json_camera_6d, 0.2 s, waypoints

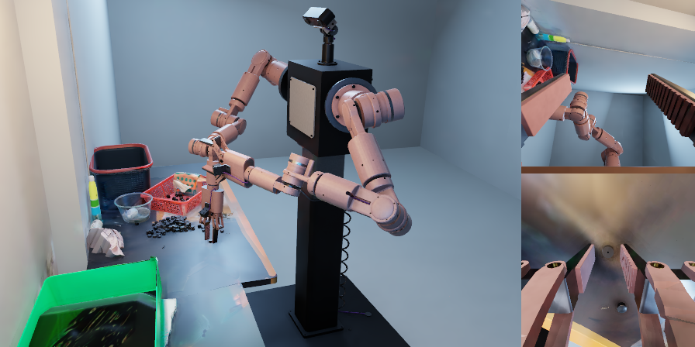R -181 234 1786, -6 96 27, -79 -21 57, 30. L -170 -59 1438, -74 -31 60, -3 -87 -49, 80. Base. Camera 852, 0 -94 -34
{"right": {"position": [-0.181, 0.234, 1.786], "rotation": [-0.606, 0.179, -0.775, -0.793, -0.210, 0.571], "gripper": 0.030}, "left": {"position": [-0.170, -0.059, 1.438], "rotation": [-0.671, 0.381, -0.637, -0.032, -0.872, -0.488], "gripper": 0.080}, "base": [0.000, 0.000, 0.000]}

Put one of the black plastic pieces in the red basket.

{"right": {"position": [-0.181, 0.235, 1.787], "rotation": [-0.605, 0.181, -0.775, -0.794, -0.210, 0.571], "gripper": 0.030}, "left": {"position": [-0.170, -0.059, 1.438], "rotation": [-0.670, 0.381, -0.637, -0.031, -0.872, -0.488], "gripper": 0.081}, "base": [0.000, 0.000, 0.000]}
